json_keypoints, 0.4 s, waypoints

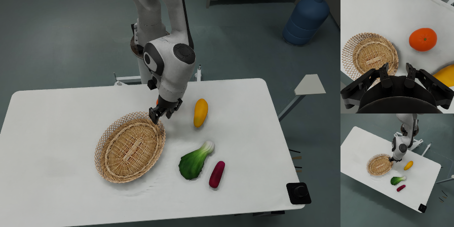R 505 -80 89, 7 -25 -97, -28 92 -26, 55. Camera 905 -168 887, -45 14 -88, 28 96 1
{"arm": {"points": [496.0, -49.8, 204.9, 515.3, -114.1, 98.7, 494.3, -45.0, 79.3]}}

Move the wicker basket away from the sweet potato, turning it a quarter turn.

{"arm": {"points": [494.0, -58.5, 172.0, 517.1, -121.2, 65.5, 492.6, -52.9, 46.4]}}
